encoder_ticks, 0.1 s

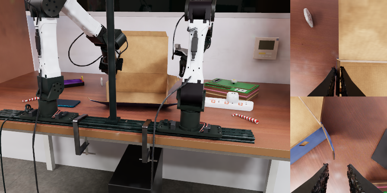R joints -3 108 81 -47 -26 -60, 411 -200 108, 27 43 -86, 86 -51 1, 26. L joints -28 92 52 -17 -22 -27, 369 128 94, 63 9 -77, 12 -99 -2, 5. Camera -749 -257 367, 93 19 -31, 20 -98 1
2010,3278,2971,1508,1748,1371,26,1726,3089,2643,1855,1797,1739,5

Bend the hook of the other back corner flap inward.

2028,3285,2947,1542,1759,1401,26,1726,3089,2643,1855,1797,1739,2
